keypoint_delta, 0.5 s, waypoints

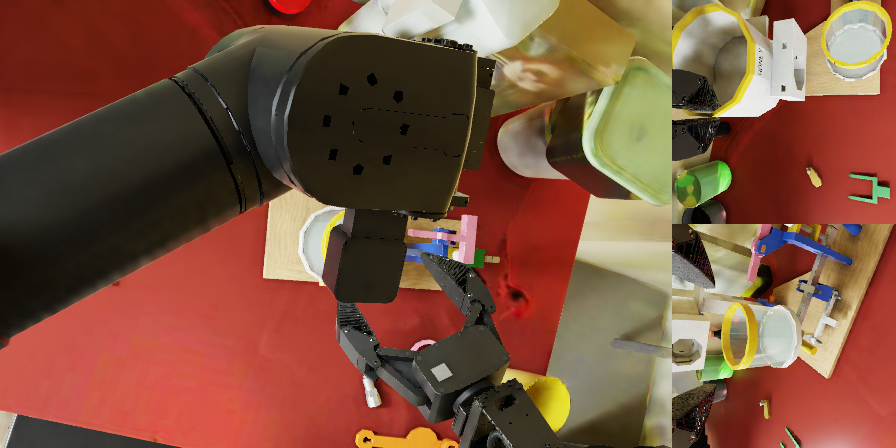R 311 674 -34, -24 70 67, -94 1 -34, 92. L 214 611 129, 3 97 26, -100 1 8, 4. Camera 868, 37 93 1, 93 -37 0

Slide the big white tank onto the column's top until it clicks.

R500500500504500502496500498 L506501500505500498496500499
